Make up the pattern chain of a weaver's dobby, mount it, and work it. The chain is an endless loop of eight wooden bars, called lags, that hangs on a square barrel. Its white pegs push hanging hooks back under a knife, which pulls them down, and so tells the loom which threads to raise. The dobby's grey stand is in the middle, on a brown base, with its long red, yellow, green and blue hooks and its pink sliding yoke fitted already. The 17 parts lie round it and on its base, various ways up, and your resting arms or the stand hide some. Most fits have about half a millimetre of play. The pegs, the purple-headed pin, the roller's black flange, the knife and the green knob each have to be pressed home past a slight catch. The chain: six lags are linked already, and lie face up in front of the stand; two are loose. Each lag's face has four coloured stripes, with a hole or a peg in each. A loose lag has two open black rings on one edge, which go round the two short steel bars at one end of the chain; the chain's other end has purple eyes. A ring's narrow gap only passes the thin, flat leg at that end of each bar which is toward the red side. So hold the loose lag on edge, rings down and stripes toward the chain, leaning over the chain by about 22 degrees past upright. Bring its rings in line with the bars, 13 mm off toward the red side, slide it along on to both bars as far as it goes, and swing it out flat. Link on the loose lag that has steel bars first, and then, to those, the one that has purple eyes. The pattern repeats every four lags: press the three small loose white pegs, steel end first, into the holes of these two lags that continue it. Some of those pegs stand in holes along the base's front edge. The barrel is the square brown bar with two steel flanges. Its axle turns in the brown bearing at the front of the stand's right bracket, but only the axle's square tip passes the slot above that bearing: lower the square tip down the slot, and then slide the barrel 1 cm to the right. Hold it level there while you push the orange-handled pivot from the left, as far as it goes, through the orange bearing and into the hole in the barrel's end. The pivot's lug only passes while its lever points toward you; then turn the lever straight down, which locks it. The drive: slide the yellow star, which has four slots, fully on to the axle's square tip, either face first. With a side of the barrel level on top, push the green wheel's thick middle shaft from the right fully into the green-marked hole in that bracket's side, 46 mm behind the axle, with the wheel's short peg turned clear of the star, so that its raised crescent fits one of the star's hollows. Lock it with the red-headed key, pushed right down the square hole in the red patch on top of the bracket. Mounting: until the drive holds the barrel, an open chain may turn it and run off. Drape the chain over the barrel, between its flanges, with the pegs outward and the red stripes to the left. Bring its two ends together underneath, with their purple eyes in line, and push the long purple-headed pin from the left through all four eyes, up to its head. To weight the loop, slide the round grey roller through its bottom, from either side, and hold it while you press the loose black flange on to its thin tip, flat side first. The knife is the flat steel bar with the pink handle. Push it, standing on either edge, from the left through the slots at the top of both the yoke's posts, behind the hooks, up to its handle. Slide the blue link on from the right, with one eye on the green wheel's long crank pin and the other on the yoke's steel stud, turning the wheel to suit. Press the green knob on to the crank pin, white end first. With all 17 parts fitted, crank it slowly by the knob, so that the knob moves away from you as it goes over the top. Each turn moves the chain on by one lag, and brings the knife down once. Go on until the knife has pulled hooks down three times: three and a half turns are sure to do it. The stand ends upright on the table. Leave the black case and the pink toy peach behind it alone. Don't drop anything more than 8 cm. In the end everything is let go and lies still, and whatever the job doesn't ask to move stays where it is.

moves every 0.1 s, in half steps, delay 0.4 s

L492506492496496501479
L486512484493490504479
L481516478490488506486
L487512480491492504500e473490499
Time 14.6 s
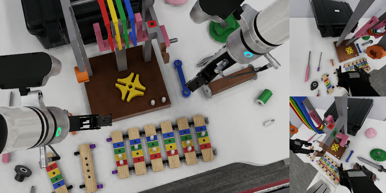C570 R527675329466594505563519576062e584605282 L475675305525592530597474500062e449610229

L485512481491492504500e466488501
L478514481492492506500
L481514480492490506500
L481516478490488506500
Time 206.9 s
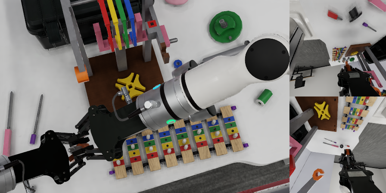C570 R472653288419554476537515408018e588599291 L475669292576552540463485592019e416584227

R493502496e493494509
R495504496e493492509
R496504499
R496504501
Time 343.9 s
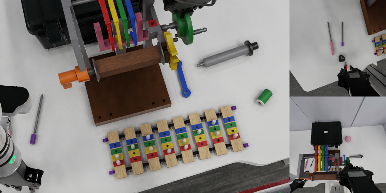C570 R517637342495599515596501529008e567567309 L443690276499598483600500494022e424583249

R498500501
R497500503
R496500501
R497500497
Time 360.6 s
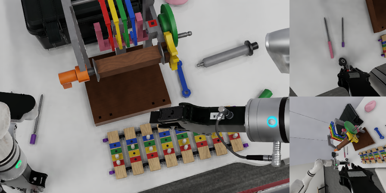C570 R505640296416553514553585498022e608608244 L443699276499598483600500492022e429587250

R500516485 L501506498
R497514487495502503500e510494493 L501506498
R497512487e513492497 L501506498
R501514490498502501500 L501504498
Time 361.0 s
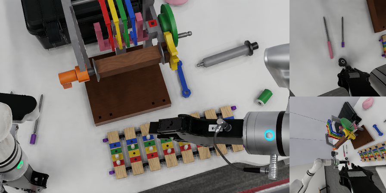C570 R505643293416552515552585496022e610607241 L443700276499598483600500492010e429588250

R500508492 L501504498
R500508492
R498506491498502501500
R498508491
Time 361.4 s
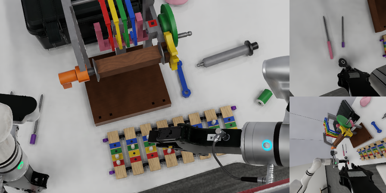C570 R505646290415551515551586493022e611606239 L443701276499598483600500492010e430588250

R498506493e511494505
R498504493498502501500e512494508
R502506494
R502506494
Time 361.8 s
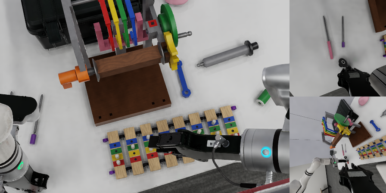C570 R505648288415551515550586492022e611605237 L443701276499598483600500492010e430589250

R502506494
R499504496498500501500
R499504496
R499504496
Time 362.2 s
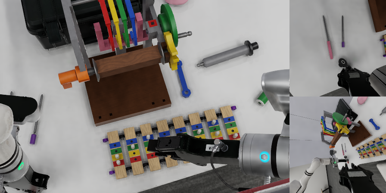C570 R504649287415551515550586490022e613605237 L443701276499598483600500492009e430589250

R500504494
R500504494498502499500
R499504496
R497502495e507496504
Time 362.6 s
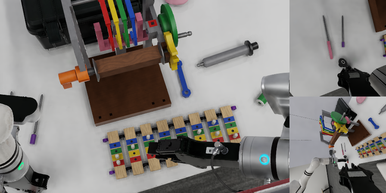C570 R504650287415550515549586490022e613604237 L443701276499598483600500492009e430589250

R499502496e509496507
L500502500
L501504498
hold
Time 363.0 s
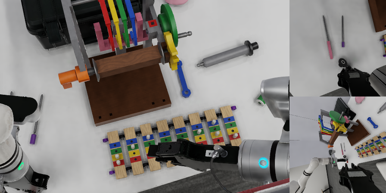C570 R504651286415551515549586488022e613604236 L443701276499598483600500492009e430589250

L500502500500500500491
L500500500500500500491
hold
hold
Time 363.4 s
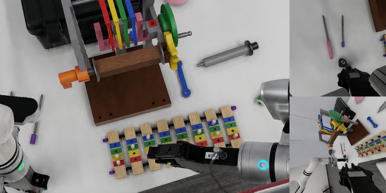C570 R504651285415551515549586488022e614604236 L443702276499598483600500492009e430589250

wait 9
L501466502
L501432504
L521430512497486495497
L545442517495474488497
L559454521494470486497
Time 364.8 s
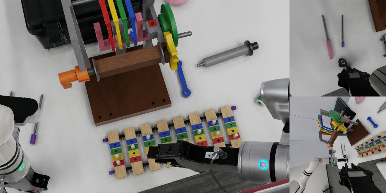C570 R504651285415551515549586488022e614604237 L444701275499598482600500492004e429588250

L557460520494468486497
L557462518494466486497
L560462517492468483497
L559462519492468483497
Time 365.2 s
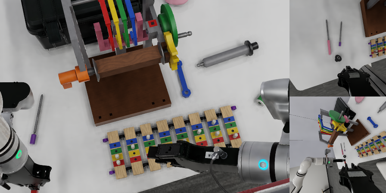C570 R504651285415551515549586488022e614604237 L449689277506598480600495505004e426583250

L559464519492468485497
L560464517490468485497
L562462517488468484497
L560462517487470486497
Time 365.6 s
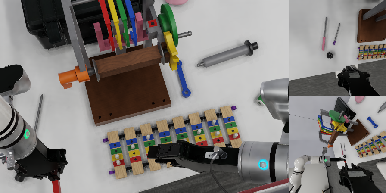C570 R504651285415551515549586488022e614604237 L461681281521595478595486529004e426582252

L562462517485472485497
L562462517483472485497
L561462519483470485497
L559462519485470485497
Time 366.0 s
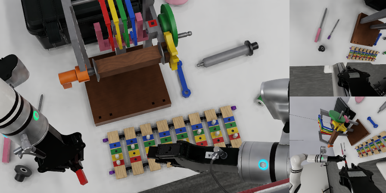C570 R504651285415551515549586488022e614604237 L472673284536591478583480552004e428582254

L560462517485472485497
L552466515485476485497
L546470513487480486497
L527484508493488494497
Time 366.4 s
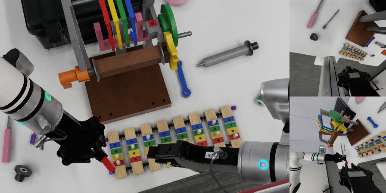C570 R504651285415551515549586488022e614604237 L484666288549584477568480571004e431582257

L512494503
L504500501e505510497
Le505510497
L504500499
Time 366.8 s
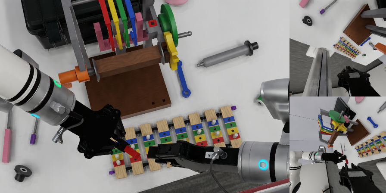C570 R504651285415551515549586488022e614604237 L493660290560577478553482583004e432583258

hold
hold
R493502502499500502500
R487506503
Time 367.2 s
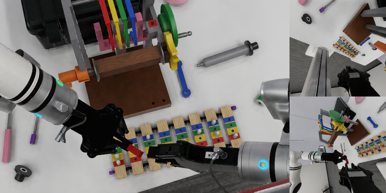C570 R504651285415551515549586488022e614604237 L494659291560577479553482583004e433584257

R485506502498500501500
R485506502
R487506503
R489506503e497504518
R489504503498498499500e501504519
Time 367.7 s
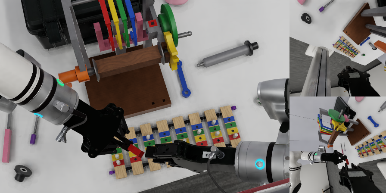C570 R503652285415550515549586488022e613604237 L494659291560577479552482583004e433584258

R493504502
R493504502
R493504502
R493504502
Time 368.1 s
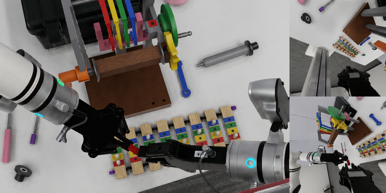C570 R500653286415550514548587487022e611606239 L494659291560577479553482583004e433584258

R494502500
R494504500e504500514
R494504500e506498516
R497504503
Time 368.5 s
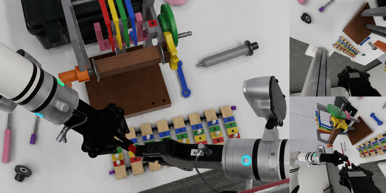C570 R499654286415550514549586488022e611606241 L494659291560577479553482583004e433584258

R495504503
R496504501
R494504500
R493504502
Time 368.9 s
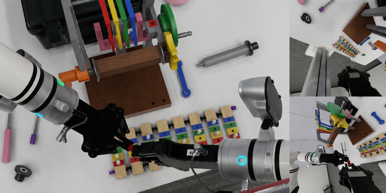C570 R498654286415550513549586487022e611607243 L494659291560577479553482583004e433584258

R493502502e503500513
R495502503e504498514
hold
hold
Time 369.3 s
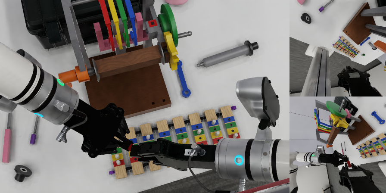C570 R497655286415550513549586487022e610607243 L494659291560577479553482583004e433584258

hold
hold
R500500500500500500477
R500500500500500500477
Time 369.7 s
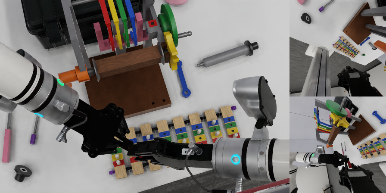C570 R496655287415550514549586487022e610607245 L494659291560577479553482583004e433584258

R500500500500500500488
R500500500499500502491
R500500500499500502491
R500498500500500500491
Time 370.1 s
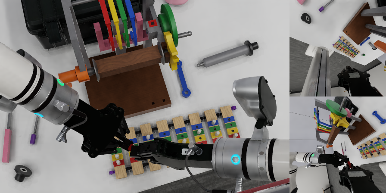C570 R496655287415550514549586488011e610607245 L494659291560577479553482583004e433584258

hold
hold
hold
hold
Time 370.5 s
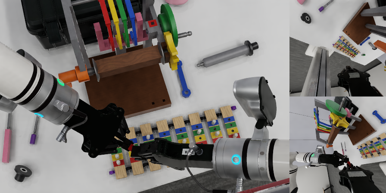C570 R496655287414550513548587487010e611607246 L494659291560577479553482583004e433584258

L498500499500500500514
L498500499500500500511
L498500499500500500508
hold
hold
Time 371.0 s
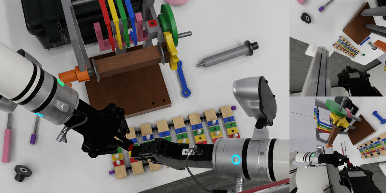C570 R496655287415550513549586488010e611607245 L494659290560577479553482583005e433584258

hold
L493490502
L486480504
L483474508
L483474508
L484476506
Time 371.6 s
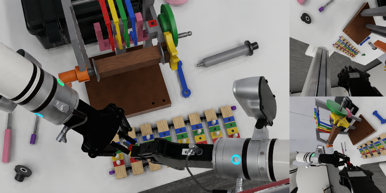C570 R496655287414550513549586488010e611607245 L494659290560577479553482583014e433584258

L479488507504504501515
Re507498512 L475496508510508503515
Re507496512 L471500506509508505510
L471500506509508507500
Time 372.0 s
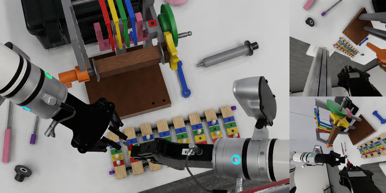C570 R496655287414550513549586488010e611607246 L490655292560577479553482583014e431581258

L480500505507506504500
L483506501509508505500
L481516501511510505500
L477520502512512508500
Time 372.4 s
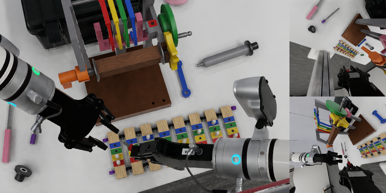C570 R496655287414550514548587487010e611606247 L485654293557580480557479579028e429579258

L476520504512512508500
L487512503507508504500
R500494506495504496490 L485514502507506504500
R503486513489506495490 L481518503511508505500
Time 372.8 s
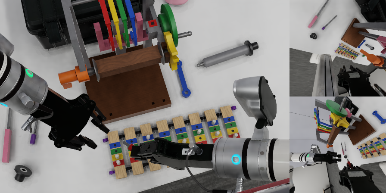C570 R496655287414550513549587488010e611606247 L481656293553583482563476574028e428579257

R501478517488506497490e492504514 L477520502512510508500
R502480515489504495490e495502524 L479520502512512508500
R501486511495502496490 L487512503509508505500
R500484515495504496490 L485512502507506504500
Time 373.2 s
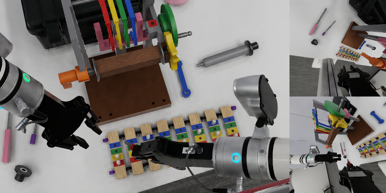C570 R497655287416552513550585484010e611607247 L477659294549586485569473567028e427579256

R502482515489506495490 L482516503509510505500
R500474521489506495490 L479518502510510507500
R501476519487506494490e494500544 L481518503512510508500
R501478517491504495490e498496543 L483514501511508505500
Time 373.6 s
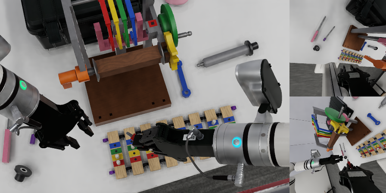C570 R498652290418556513552582476010e609608250 L473662295544589488574471561028e425579254

R503480518493502494490 L483514501509508505500
R503480518489506495490 L481518503509510507500
R501476517487506494490 L481518503509512507500
R501476517487506494490e491490554 L481518503510512507500
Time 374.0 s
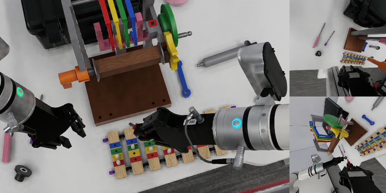C570 R498648294421560511553577465010e607609255 L469666295539592492580471553028e424580252

R500478515491504495490e496488551 L483514501509508507500
R504480516491502495490 L483516501509510507500
R503480518489504495490 L482516503509512507500
R503478519488506492490 L481518501508510508500
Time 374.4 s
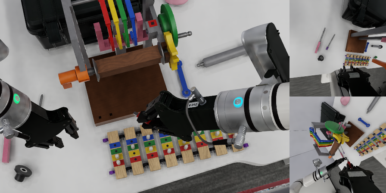C570 R499644298424564510554571455010e605608263 L465669296534594495585471545028e423580250

R503478518488506492490 L481518503508510508500
R502480515491504495490 L483514501507510506500
R504482514489504495490 L483514501507510506500
R504480516487506494490 L481516501508512508500
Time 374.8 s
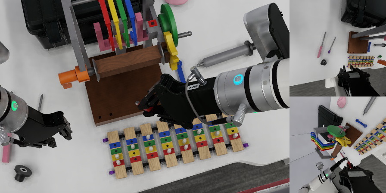C570 R500640302427568507555565447010e603606272 L461673296529596498589473536028e422581248

R503478519488506492490 L481518503507512510500
R503478518488506492490 L481518503506512508500
R504482516491504495490 L485514502507510506500
R504482516491506495490 L485516500506508508500
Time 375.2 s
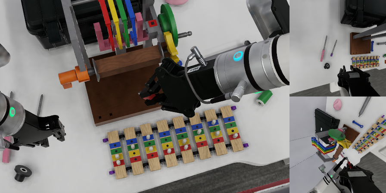C570 R501636305430571505555558439010e600603280 L457676297524597501593476528028e422581247

R505482518488508492490 L485518502506512508500
R503478519488508492490 L482518503506512508500
R505478520490508493490 L483518501508512508500
R504482516491506493490 L485516500506510508500
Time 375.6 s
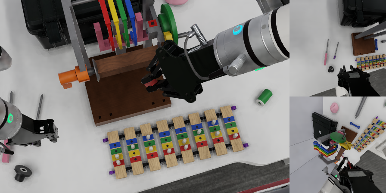C570 R502632309433574502554550432010e597599288 L453679297518598504596481520028e421582246

R503488519492506492490 L485516500506510508500
R500492523490508491490 L482518503506512508500
R501490527490510491490 L483520501508514508500
R501490527488510492490 L482520503508512508500
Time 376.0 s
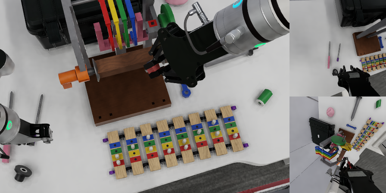C570 R503628313437578499551541425010e593594294 L449682298512599508599487511028e421583244

R501492519493506494490 L490514499505510505500
R499496518493506494490 L493510502503508503500
R497498524491508493490 L491512502505508505500
R498498531490512491490 L487514501505508505500e504514487
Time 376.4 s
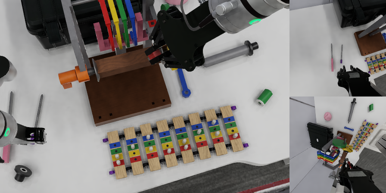C570 R503627318442581497548532418010e590589300 L445686298507599512600493502028e421584243

R498498529490510491490 L492514500505508505500
R498498522491508493490 L494510500505506504500
R500498523491508493490 L500506500
R499498525490508493490
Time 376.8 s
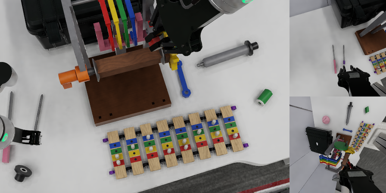C570 R503627323446584496544525414010e586585303 L442688299503599515600498495028e421584241

R499496527492510492490
R497496524492508492490
R498498522493508494490
R498498514495504496490
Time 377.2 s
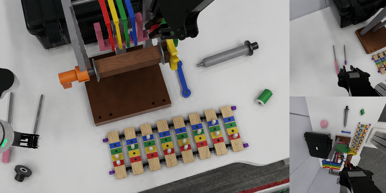C570 R503627328450587494539516410010e582580306 L440690299501598517600500492028e421586240

R499498512495504496490
R498498514495506496490
R498498514495506496490
R498500514495504496490
